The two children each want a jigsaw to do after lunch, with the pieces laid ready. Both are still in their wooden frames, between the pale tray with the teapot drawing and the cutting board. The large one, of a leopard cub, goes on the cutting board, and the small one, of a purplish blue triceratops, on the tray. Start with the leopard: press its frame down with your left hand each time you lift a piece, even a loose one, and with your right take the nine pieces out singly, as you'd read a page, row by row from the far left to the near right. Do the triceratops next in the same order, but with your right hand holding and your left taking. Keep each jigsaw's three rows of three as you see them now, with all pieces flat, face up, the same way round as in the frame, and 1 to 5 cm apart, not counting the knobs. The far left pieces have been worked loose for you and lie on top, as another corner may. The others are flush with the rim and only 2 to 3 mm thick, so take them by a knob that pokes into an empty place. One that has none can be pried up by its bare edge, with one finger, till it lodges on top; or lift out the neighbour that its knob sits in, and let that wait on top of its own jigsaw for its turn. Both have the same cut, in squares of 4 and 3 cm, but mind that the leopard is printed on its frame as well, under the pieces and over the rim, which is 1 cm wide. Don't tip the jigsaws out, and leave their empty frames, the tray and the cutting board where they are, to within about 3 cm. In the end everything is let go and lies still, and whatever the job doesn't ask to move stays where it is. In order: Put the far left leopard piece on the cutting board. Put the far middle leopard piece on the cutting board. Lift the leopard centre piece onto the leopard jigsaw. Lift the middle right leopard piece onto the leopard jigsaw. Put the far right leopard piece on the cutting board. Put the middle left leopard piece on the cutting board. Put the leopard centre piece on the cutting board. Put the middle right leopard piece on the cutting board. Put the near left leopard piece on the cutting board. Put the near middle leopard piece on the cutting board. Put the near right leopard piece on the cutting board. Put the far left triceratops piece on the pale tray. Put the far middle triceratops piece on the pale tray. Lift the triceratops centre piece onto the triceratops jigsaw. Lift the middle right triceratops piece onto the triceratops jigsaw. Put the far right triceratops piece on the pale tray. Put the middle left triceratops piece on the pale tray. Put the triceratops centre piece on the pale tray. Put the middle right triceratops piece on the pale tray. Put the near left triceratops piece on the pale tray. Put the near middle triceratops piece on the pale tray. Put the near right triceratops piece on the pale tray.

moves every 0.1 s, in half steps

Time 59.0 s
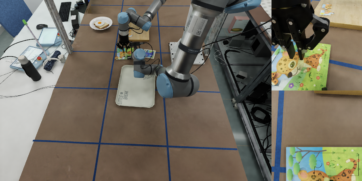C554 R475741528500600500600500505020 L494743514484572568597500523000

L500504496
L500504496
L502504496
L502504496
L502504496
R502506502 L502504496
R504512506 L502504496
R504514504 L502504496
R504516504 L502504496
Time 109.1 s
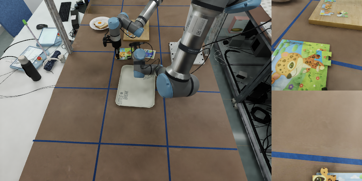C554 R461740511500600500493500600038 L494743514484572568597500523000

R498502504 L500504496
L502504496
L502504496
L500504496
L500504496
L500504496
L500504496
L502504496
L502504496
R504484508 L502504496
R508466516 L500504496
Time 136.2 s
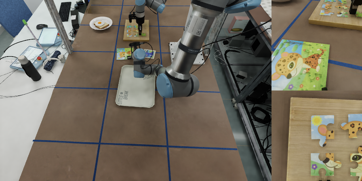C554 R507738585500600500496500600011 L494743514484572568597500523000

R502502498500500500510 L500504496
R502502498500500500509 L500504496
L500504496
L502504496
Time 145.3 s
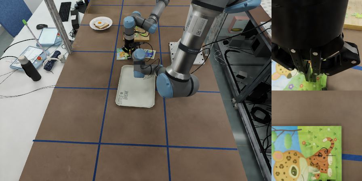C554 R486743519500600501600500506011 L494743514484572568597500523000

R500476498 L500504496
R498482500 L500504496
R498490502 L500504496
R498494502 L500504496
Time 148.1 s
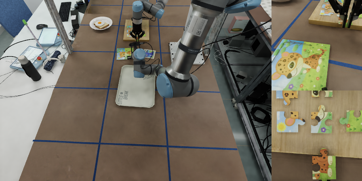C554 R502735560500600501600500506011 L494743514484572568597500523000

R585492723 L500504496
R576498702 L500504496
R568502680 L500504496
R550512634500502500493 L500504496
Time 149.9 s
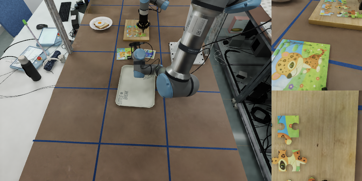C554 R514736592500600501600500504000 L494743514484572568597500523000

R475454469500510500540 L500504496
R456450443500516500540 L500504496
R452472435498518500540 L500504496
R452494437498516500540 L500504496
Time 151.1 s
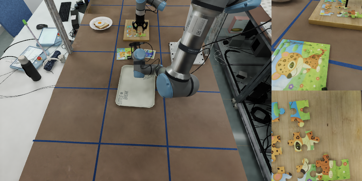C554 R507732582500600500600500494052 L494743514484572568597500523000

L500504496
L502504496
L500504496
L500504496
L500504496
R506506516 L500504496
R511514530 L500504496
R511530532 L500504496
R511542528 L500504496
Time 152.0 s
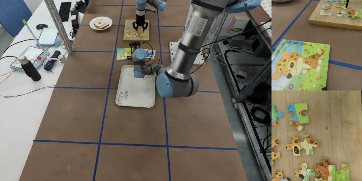C554 R508734585500600500600500494052 L494743514484572568597500523000

R507536520 L500504496
R504530514 L500504496
R502518508 L500504496
R502510504 L500504496
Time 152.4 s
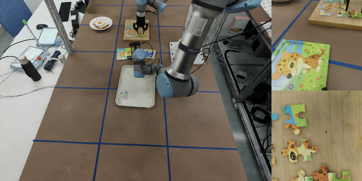C554 R508738586500600500600500494052 L494743514484572568597500523000

R500506502 L500504496
L500504496
L500504496
L500504496
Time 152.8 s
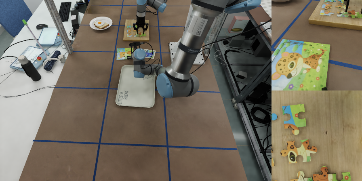C554 R508738587500600500600500494052 L494743514484572568597500523000

L502504496
L500504496
L500504496
L500504496
L500504496
L500504496
R502500500 L500504496
R502502500 L500504496
R502506500 L500504496
R502506500 L500504496
R500508500 L500504496
R500506500 L500504496
R500504500 L500504496
L500504496
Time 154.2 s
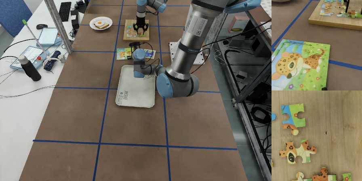C554 R508739587500600500600500494052 L494743514484572568597500523000

L500504496
L500504496
L500504496
L500504496
L502504496
L500504496
L500504496
L500504496
L500504496
L500504496
R500500500 L500504496
L500504496
R500502500500498500471 L500504496
R500502500500498500471 L500504496
R500502500500498500471 L500504496
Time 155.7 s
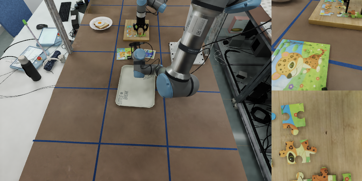C554 R508739587500600500600500494048 L494743514484572568597500523000

L500504496
R500500500500500500480 L500504496
R502496504502500500493 L500504496
R502494506 L500504496
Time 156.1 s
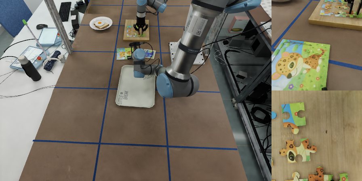C554 R509739586500600500600500495023 L494743514484572568597500523000

R502494506 L500504496
R502494504 L500504496
R502496504 L500504496
L500504496
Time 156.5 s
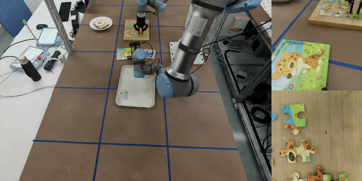C554 R509738587500600500600500495023 L494743514484572568597500523000

L500504496
L500504496
L500504496
L500504496
R500494500 L500504496
R500486500 L500504496
R498480500 L500504496
R498476500 L500504496
R498480500 L500504496
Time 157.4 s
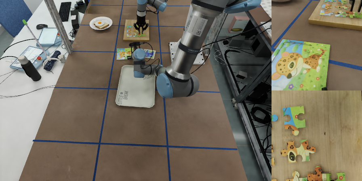C554 R509736587500600501600500495023 L494743514484572568597500523000

R498484500 L500504496
R498490500 L500504496
R498494500 L500504496
L500504496
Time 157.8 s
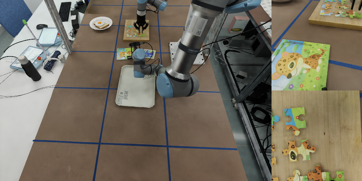C554 R509735587500600501600500495023 L494743514484572568597500523000

L500504496
L500504496
L500504496
L500504496
L500504496
L500504496
L500504496
L500504496
R495502518500498500500 L500504496
R489502536500494500500 L500504496
R488514548500492500500 L500504496
R486524554500492500500 L500504496
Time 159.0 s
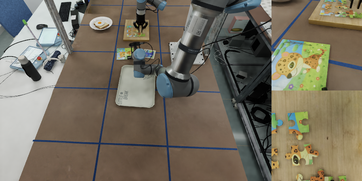C554 R508735590500600500600500497023 L494743514484572568597500523000

R489524542500494500500 L500504496
R493520528 L500504496
R497512518 L500504496
R498506510 L500504496
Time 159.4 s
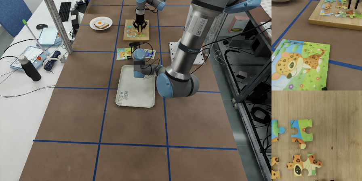C554 R507737594500600500600500499023 L494743514484572568597500523000

R500504506 L500504496
R500502504 L500504496
L500504496
L502504496
L500504496
L500504496
L500504496
L500504496
L500504496
R500504500 L500504496
R500506500 L500504496
R500510500 L500504496
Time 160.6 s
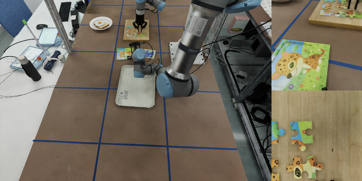C554 R507738595500600501600500499023 L494743514484572568597500523000

R500512498 L500504496
R502510498 L500504496
R502508498 L500504496
R502506496 L500504496
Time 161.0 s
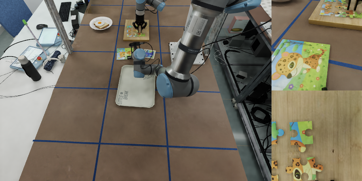C554 R507739595500600501600500499023 L494743514484572568597500523000

R502504496 L500504496
R502502498 L500504496
L502504496
L502504496
L500504496
L500504496
L500504496
L500504496
L500504496
L500504496
L500504496
L500504496
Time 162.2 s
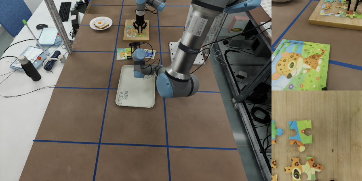C554 R507739594500600500600500499023 L494743514484572568597500523000

R500500500500500500477 L500504496
R500500500500500500477 L500504496
R500500500500500500477 L502504496
L500504496
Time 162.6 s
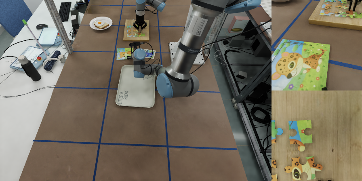C554 R507739594500600500600500499012 L494743514484572568597500523000

R500500500500500500486 L500504496
R500500500500500500489 L500504496
R500500500500500500489 L500504496
R500500500500500500489 L500504496
L500504496
L500504496
L500504496
L500504496
L500504496
L500504496
R500494500 L500504496
R500486500 L500504496
R500480500 L500504496
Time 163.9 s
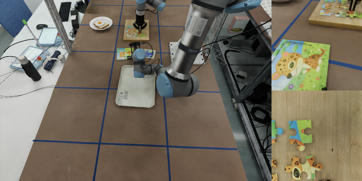C554 R507739594500600500600500499011 L494743514484572568597500523000

R498476500 L500504496
R498480502 L500504496
R498486502 L500504496
R500492502 L502504496
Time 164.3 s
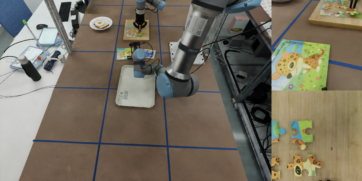C554 R507736594500600500600500499011 L494743514484572568597500523000

R500496502 L500504496
L500504496
L500504496
L500504496
L500504496
L500504496
L500504496
L500504496
L500504496
L500504496
R504494512 L502504496
R511488522500498500490 L500504496
R524488549500496500490 L500504496
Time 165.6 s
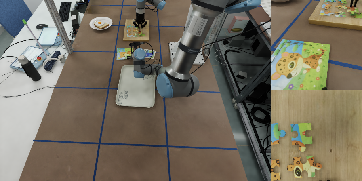C554 R507735596500600501600500499011 L494743514484572568597500523000

R534490573500492500490 L500504496
R541500585498492500490 L500504496
R543510591498490500490 L500504496
R534520573498492500490 L500504496
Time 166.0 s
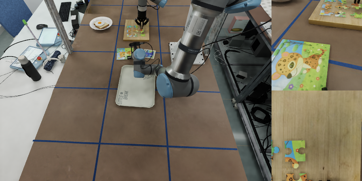C554 R512735605500600500600500502011 L494743514484572568597500523000

R526528551 L500504496
R517526529 L500504496
R510522516 L500504496
R506518508 L500504496
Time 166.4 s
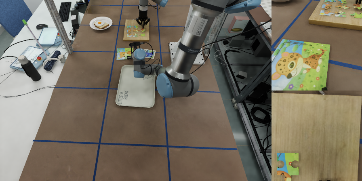C554 R514738610500600500600500504011 L494743514484572568597500523000

R504512504 L500504496
R502508502502500500514 L500504496
R502506500502500500510 L500504496
R502504500502500500510 L500504496
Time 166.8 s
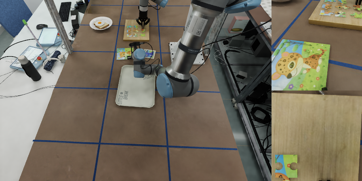C554 R514739610500600500600500504011 L494743514484572568597500523000

R502502500500500500510 L500504496
R502500498500500500509 L500504496
L502504496
L502504496
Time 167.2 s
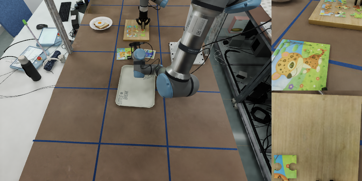C554 R514739610500600500600500504021 L494743514484572568597500523000

L500504496
L500504496
L500504496
L502504496
L500504496
L500504496
L500504496
L500504496
R496486494500496500500 L500504496
R492470486500494500500 L502504496
R472468449500474500500 L500504496
R453468415500456500500 L500504496
R432478370500430500500 L500504496
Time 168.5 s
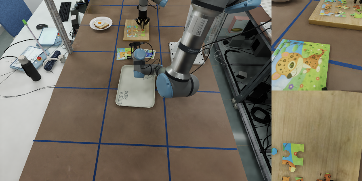C554 R512736605500600500599500514021 L494743514484572568597500523000

R415486337500408500500 L500504496
R402494313502386500500 L500504496
R396496299502370500500 L500504496
R391498291502360500500 L502504496
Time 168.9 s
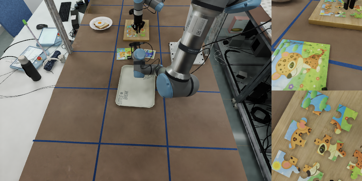C554 R501735583500600500584500555021 L494743514484572568597500523000

R389498287500354500500 L500504496
R389498285500358500500 L500504496
R389498285500362500500 L500504496
R398506301500376500500 L500504496
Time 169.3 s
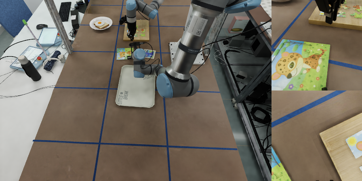C554 R488735558500600500538500592021 L494743514484572568597500523000

R406516317502390500500 L500504496
R430530362500418500500 L502504496
R449544402500442500500 L500504496
R470538441500464500500 L500504496
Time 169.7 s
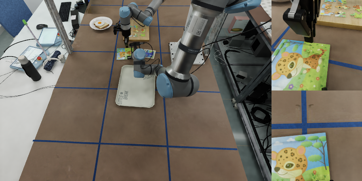C554 R478738540500600500501500600021 L494743514484572568597500523000

R485530466500480500500 L500504496
R493518482500490500500 L500504496
R498510492 L500504496
R500506496 L500504496
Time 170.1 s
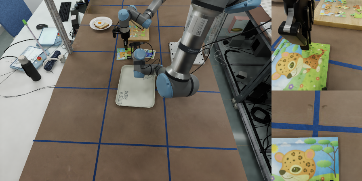C554 R477741537500600500495500600021 L494743514484572568597500523000

R502504496 L502504496
L500504496
L500504496
L500504496
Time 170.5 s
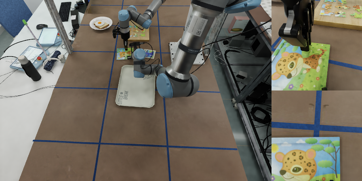C554 R477741537500600500495500600021 L494743514484572568597500523000

L500504496
L500504496
L502504496
L500504496
R496506500 L500504496
R494512498 L500504496
R494516498 L500504496
R494516498 L500504496
R496514498 L502504496
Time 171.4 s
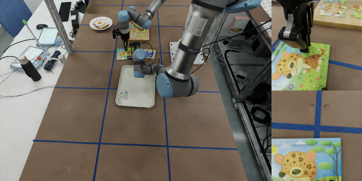C554 R477743536500600500495500600021 L494743514484572568597500523000

R498510498 L502504496
R500506500 L500504496
R500504500 L500504496
L500504496
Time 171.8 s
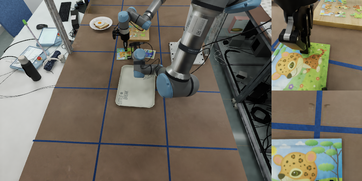C554 R476744536500600500495500600021 L494743514484572568597500523000

L502504496
L500504496
L500504496
L500504496
L500504496
L500504496
L500504496
L500504496
L500504496
L500504496
R500500500502500500479 L500504496
R500500500502500500479 L500504496
R500500500502500500479 L500504496
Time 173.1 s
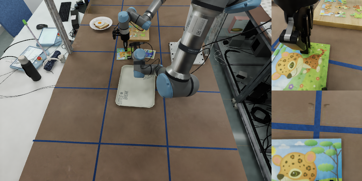C554 R476744536500600500495500600016 L494743514484572568597500523000

L502504496
R500500498500500500488 L500504496
R500500498500500500489 L500504496
R500500500498500500489 L500504496
R500500500498500500489 L500504496
L500504496
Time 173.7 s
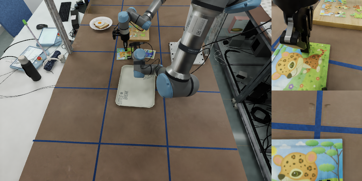C554 R476744536500600500495500600011 L494743514484572568597500523000

L500504496
L500504496
L500504496
L502504496
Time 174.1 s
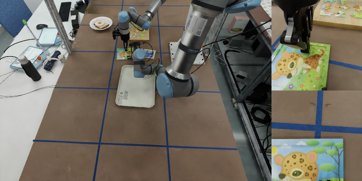C554 R477744536500600500495500600011 L494743514484572568597500523000

L500504496
R498492502 L500504496
R498486502 L500504496
R498480502 L500504496
R498474500 L500504496
R498478500 L500504496
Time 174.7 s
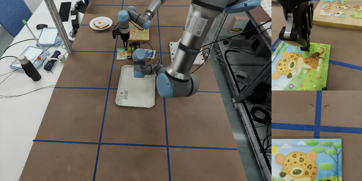C554 R477742536500600500495500600011 L494743514484572568597500523000

R498484500 L500504496
R498490498 L500504496
R500496498 L500504496
R500498498 L502504496
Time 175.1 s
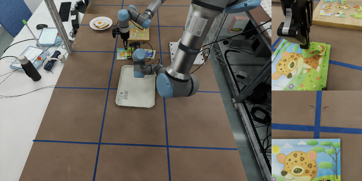C554 R476740536500600500495500600011 L494743514484572568597500523000

L500504496
L500504496
L500504496
L502504496
L500504496
L500504496
L500504496
L502504496
L500504496
R504486508 L500504496
R506472516 L502504496
R520462551 L502504496
R529460587 L500504496
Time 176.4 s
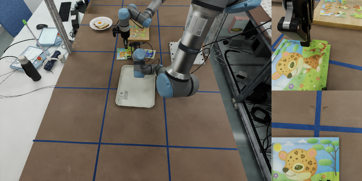C554 R477738538500600500495500600011 L494743514484572568597500523000

R542468631 L500504496
R555478664 L500504496
R566488690 L500504496
R572492706 L500504496
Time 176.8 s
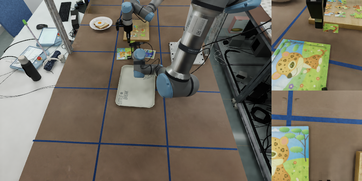C554 R483735555500600500495500600011 L494743514484572568597500523000

R575494714 L500498496
R577496718 L502494496
R577496720 L502484496
R577496720 L502476496498498498500
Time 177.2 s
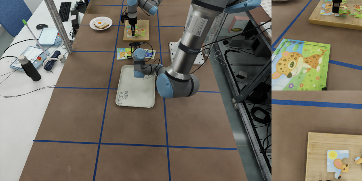C554 R492735581500600500495500600011 L494743513484572567597500523000

R577494716500502500490 L504464498492490494500
R575494712 L506456500488482490500
R568500688 L514450502479470483500
R559504666 L524448503473460477500
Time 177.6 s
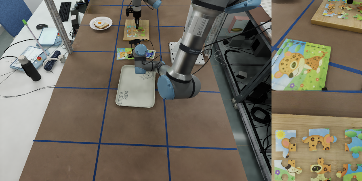C554 R501735606500600500495500600011 L495738514483576563596497529000

R544516621 L542450507467450471540
R531524585 L554452510461442467540
R520524551 L568460512457436463540
R511520528 L578464514453432461540
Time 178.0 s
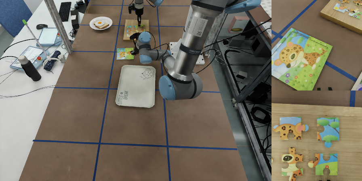C554 R505737617500600499495501600011 L501733515482587546585491551024

R506516516 L585472515453430461525
R504510510 L587478517453430461509
R502506506502500500514 L583484515453432463500
R502504506502500500510 L579488516455434463500
